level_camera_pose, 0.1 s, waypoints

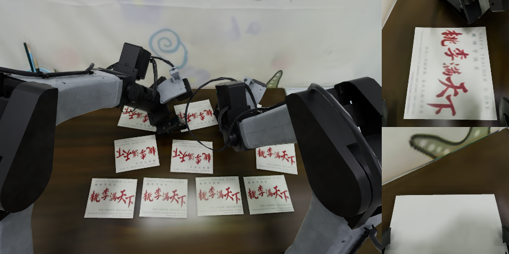R 186 567 388, 36 61 70, 89 0 -46, 89. L -1 548 362, 68 70 21, 29 0 -96, 97. Camera 580, 5 87 49, 100 -6 0
R547642347536561570589500454089 L500637340568570521529500404097

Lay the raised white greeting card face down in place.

R547641349537560571588500453086 L500639340568571520528500404098
